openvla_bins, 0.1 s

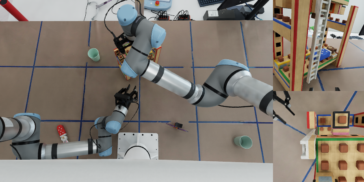R 17 -232 888, 17 15 97, -49 -84 21, 32. L -28 -26 1031, 34 -74 58, 94 25 -23, 39. Camera 1103, -2 -24 -97

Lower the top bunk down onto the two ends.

128 128 128 128 128 128 0 128 128 128 128 128 128 116
